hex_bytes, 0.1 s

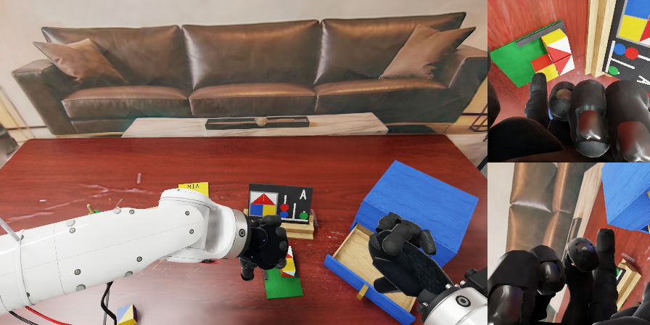R 291 404 240, 73 43 53, 53 14 -84, 45, tips -61 -128 167, -32 -177 166, -30 -151 102, -14 -149 95, -3 -130 70. L 33 540 268, -9 100 -3, 90 9 43, 47, tips -37 128 203, -18 176 195, -1 133 118, 2 131 100, 14 126 83. Camera 616, 0 68 73, 100 0 0

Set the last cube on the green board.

8008008008008008008048008008008008008008008008008008008008008008007FF80080480080080075A800800800800800800800800800800800800800800800
